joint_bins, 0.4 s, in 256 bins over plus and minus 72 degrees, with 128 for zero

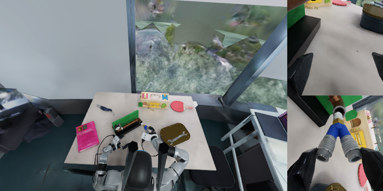R joints -74 -56 55 -37 46 68 -13, 351 -43 168, 81 36 -47, 58 -29 76, 58. L joints -3 34 10 -13 -33 27 -45, 293 136 84, 66 -72 -22, -69 -70 19, 83. Camera -89 -6 1034, 69 3 -72, 8 -100 4

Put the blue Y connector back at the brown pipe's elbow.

128 128 128 129 127 128 128 146 128 128 128 128 128 128 128 255
